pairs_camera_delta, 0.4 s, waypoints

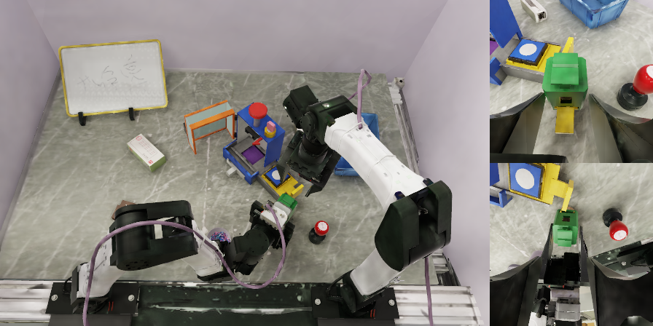R 126 46 883, -1 42 91, 86 47 -21, 61. L 93 132 960, 57 -61 55, 82 51 -28, 60. Camera 938, 4 -52 -86

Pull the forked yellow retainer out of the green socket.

R: position x=-16 y=+34 z=+22 rotation rx=-4.8 ry=+1.9 rz=+3.1 grip=+1 | L: position x=-23 y=+23 z=-15 rotation rx=-0.2 ry=-1.0 rz=+0.6 grip=+1
